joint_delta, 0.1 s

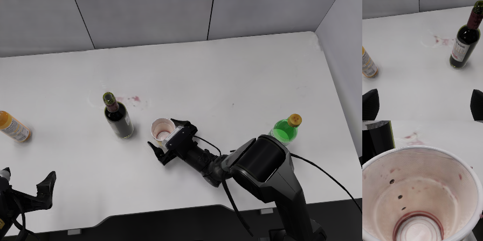R joints 42 126 -40 0 -57 -2, 341 -2 38, 68 62 -39, 67 -74 0, 92. L joints -17 29 -39 7 52 -7, 184 276 281, 76 -12 -64, -17 -99 -1, 91. Camera 18 -27 925, 38 -3 -93, -9 -100 0

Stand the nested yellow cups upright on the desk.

R500500500501500500504 L500500500500500500501
